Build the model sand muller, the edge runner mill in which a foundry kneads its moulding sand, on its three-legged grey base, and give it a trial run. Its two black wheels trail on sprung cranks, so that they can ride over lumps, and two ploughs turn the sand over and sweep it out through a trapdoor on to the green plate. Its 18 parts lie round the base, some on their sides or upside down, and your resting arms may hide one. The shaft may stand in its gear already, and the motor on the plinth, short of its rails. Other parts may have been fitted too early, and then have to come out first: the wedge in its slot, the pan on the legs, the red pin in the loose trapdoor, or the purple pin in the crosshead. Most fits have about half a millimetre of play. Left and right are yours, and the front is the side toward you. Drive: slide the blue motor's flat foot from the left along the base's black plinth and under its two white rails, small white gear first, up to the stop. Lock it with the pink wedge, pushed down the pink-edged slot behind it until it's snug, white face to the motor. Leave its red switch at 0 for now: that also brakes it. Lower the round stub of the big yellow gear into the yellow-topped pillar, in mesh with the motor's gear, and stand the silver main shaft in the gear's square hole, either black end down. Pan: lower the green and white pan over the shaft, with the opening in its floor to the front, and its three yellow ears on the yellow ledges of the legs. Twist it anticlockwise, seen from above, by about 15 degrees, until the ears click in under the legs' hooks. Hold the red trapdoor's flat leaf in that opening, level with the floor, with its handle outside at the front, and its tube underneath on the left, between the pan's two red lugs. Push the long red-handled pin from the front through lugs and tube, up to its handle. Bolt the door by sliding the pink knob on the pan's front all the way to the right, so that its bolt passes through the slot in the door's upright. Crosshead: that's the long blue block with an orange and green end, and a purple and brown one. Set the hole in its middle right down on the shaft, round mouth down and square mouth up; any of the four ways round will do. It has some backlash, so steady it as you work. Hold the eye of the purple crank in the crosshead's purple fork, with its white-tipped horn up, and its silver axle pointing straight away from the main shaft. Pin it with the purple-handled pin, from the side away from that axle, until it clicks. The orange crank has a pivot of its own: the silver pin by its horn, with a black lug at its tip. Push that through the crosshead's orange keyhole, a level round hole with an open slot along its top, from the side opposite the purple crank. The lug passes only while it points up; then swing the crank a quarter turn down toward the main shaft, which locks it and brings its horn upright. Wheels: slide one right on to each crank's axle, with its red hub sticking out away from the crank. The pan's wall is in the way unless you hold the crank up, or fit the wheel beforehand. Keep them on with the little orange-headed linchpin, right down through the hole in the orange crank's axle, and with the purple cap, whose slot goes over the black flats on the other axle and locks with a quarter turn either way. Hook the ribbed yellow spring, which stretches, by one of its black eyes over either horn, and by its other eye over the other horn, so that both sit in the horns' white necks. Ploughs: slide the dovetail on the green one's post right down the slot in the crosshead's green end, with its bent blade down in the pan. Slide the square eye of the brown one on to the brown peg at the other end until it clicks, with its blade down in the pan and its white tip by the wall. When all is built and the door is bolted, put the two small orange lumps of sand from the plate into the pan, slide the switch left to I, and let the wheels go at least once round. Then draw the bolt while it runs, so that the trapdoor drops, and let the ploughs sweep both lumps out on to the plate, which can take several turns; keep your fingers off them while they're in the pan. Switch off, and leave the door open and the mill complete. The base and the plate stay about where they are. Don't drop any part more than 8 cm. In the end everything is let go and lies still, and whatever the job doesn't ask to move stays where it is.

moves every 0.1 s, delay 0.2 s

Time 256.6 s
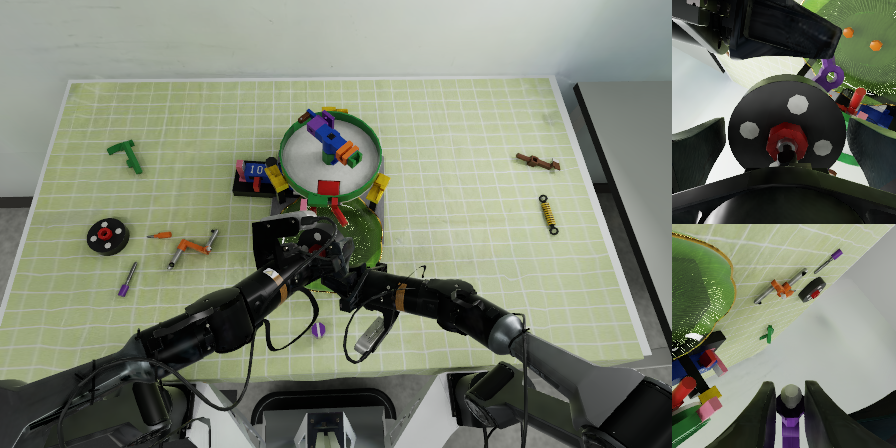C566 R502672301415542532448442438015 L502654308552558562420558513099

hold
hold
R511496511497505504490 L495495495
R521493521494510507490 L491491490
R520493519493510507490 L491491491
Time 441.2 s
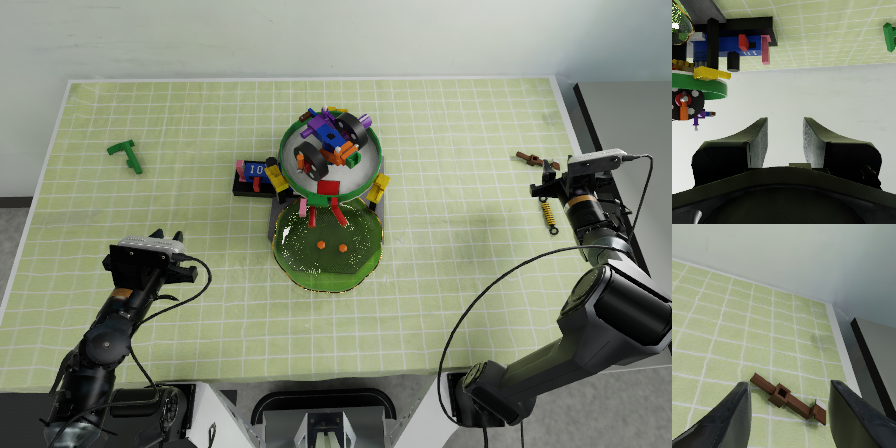C566 R626677367509536593595468504041 L434662316511543590401499513028

R512524485497498507500
R511527481497497509500
R514531476496497511500
R510524483497498509500
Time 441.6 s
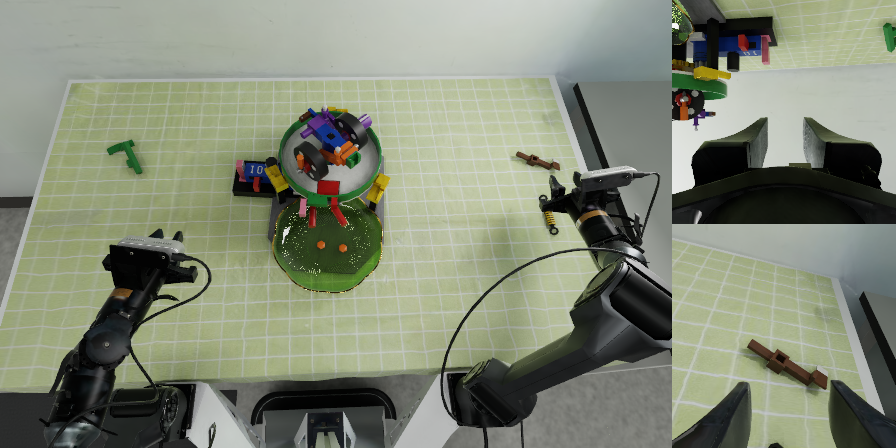C566 R632685361504540592597475507041 L434662316511543590401499513028

R507524481497498509500
R506526478497497511500
R506529474497497512500
R504524479497498510500
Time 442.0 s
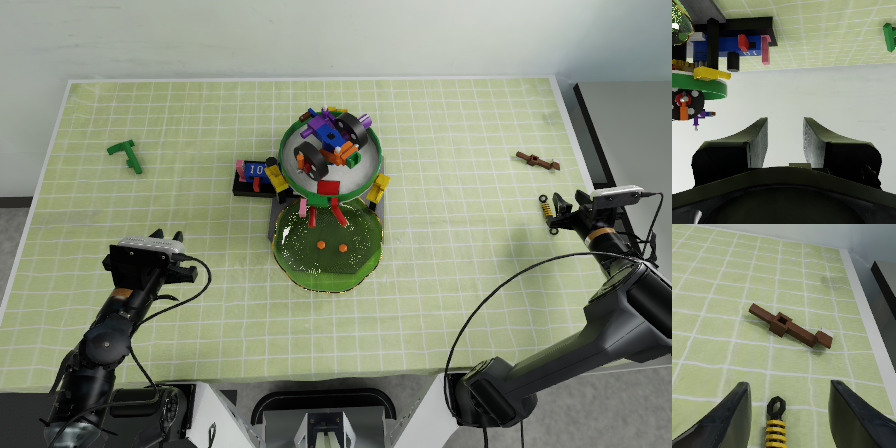C566 R637693354498544590599486509041 L434662316511543590401499513028

R501522485498498508500
R499520489499499506500
R499519490499499505500
R499518491499499505500
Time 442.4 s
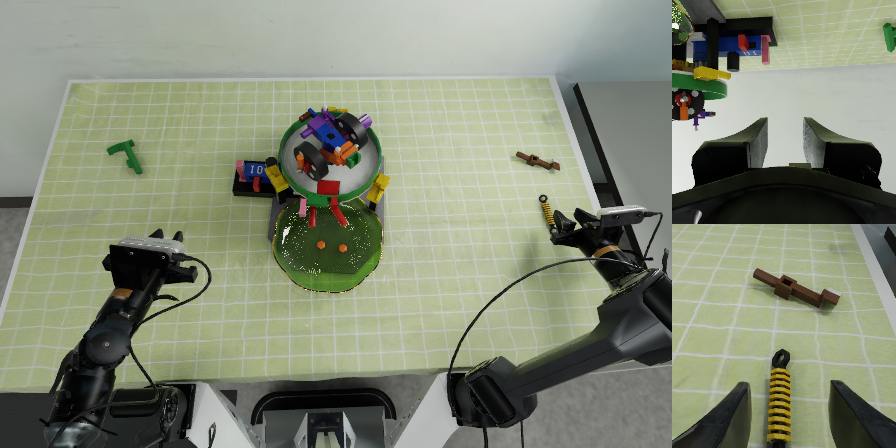C566 R639700348492546588599496511041 L434662316511543590401499513028

R498516492499499504500
R497514494500499503500
R498511495
R498511495500499502500
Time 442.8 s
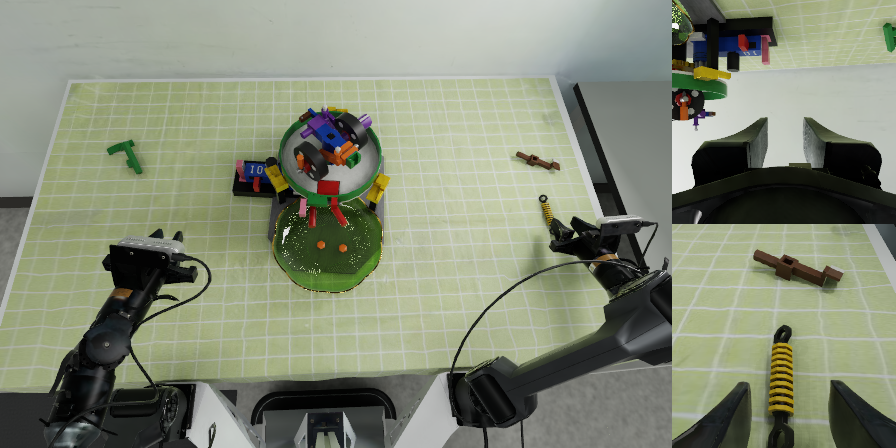C566 R639705345490546588599501511041 L434662316511543590401499513028

R498511494
R498511494499499503500
R497509496
R497506498
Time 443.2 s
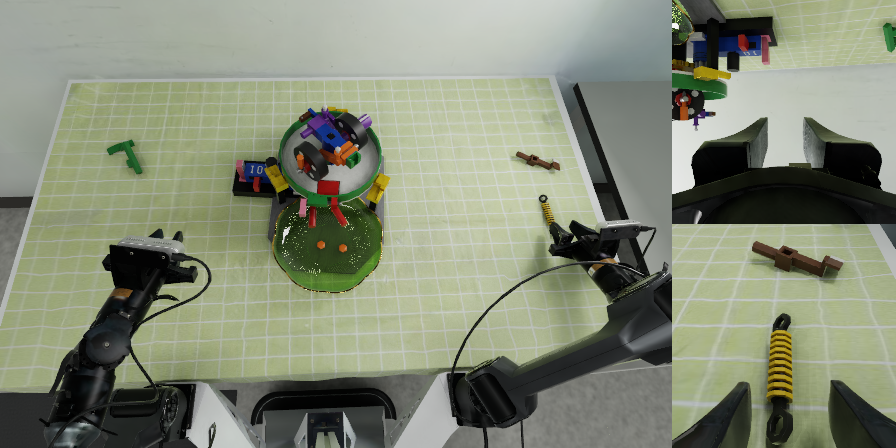C566 R640707343489546588599503511041 L434662316511543590401499513028

R497504499
R498503499
R498503499
R498503499
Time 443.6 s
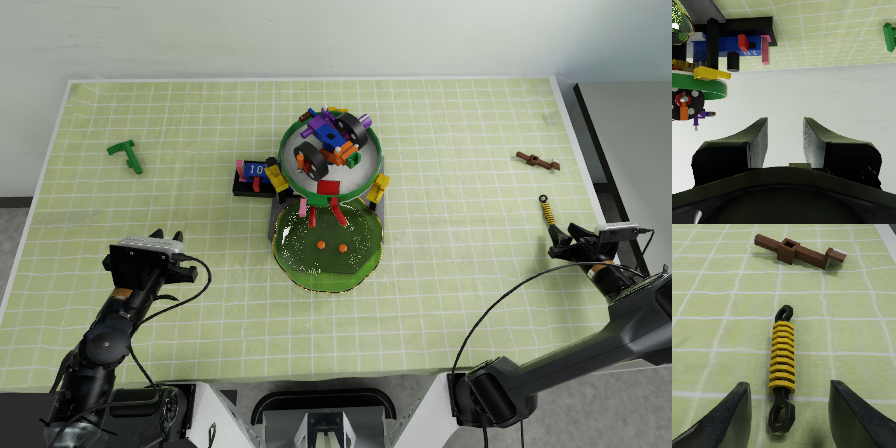C566 R639709343488547588599504512041 L434662316511543590401499513028

R498503500
R499502500
hold
hold
hold
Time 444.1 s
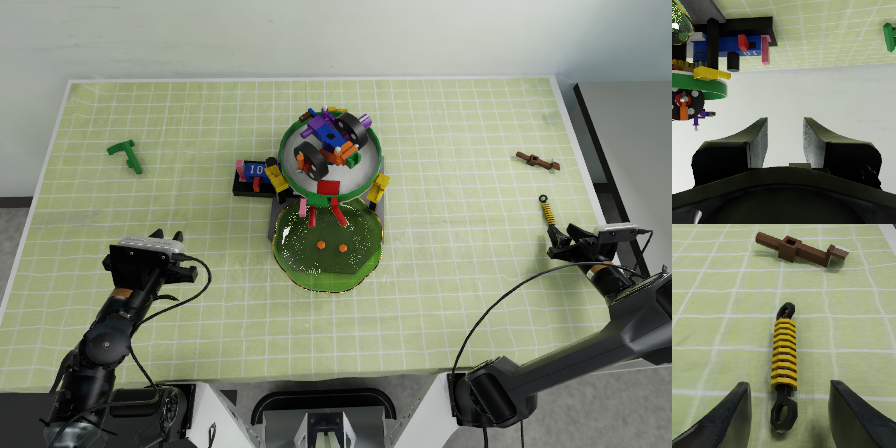C566 R639709343487547588599505512041 L434662316511543590401499513028

hold
R498501503
R497502505500501500500
R496503508
R497503509500502500500
R496504509500503499500
R497505506
